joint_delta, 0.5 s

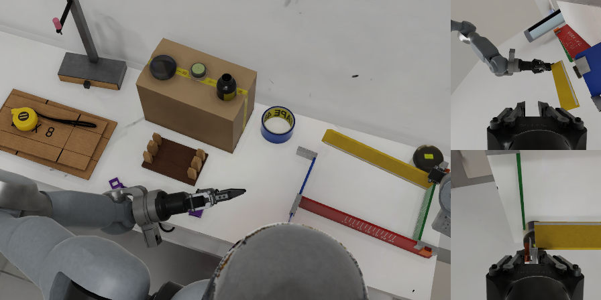R joints 13 33 -77 103 -59 11 -47, 571 -279 147, 58 -2 -82, 11 99 6, 21. L joints 42 -29 62 -77 60 15 -77, 357 142 172, 40 -88 26, 53 -1 -85, 24. Camera -80 18 1300, 42 15 -90, 34 -94 0

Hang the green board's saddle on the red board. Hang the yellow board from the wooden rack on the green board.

R464508477466446473553479 L526500462500517489507501
